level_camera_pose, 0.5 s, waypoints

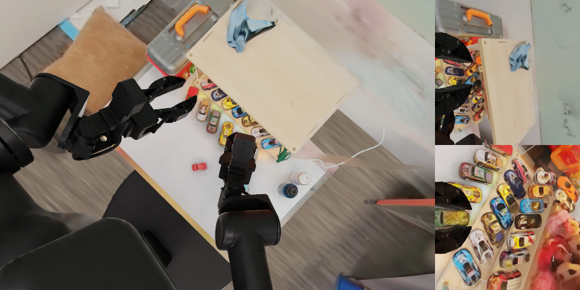R 59 1069 113, 15 77 63, 97 0 -23, 28. L -77 829 190, 69 55 47, 57 -2 -82, 36. Camera 1097, -1 100 9, 100 1 0
R515767278515577563597500477028 L481707298569555547557498418036

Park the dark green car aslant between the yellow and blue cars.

R514767279514576563597500478019 L481707298569555547557498418037
